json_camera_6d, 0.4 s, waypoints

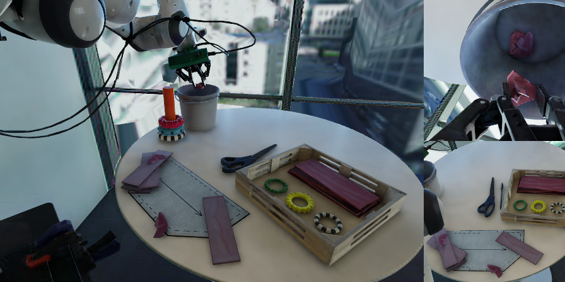R -51 -225 1034, 24 65 72, -97 19 15, 32. Camera 463, -1 -88 -47
{"arm": {"position": [-0.051, -0.225, 1.034], "rotation": [0.034, 0.735, -0.677, -0.971, 0.185, 0.152], "gripper": 0.032}}

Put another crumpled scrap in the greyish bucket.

{"arm": {"position": [-0.037, -0.180, 1.065], "rotation": [0.006, 0.727, -0.687, -0.976, 0.154, 0.154], "gripper": 0.000}}
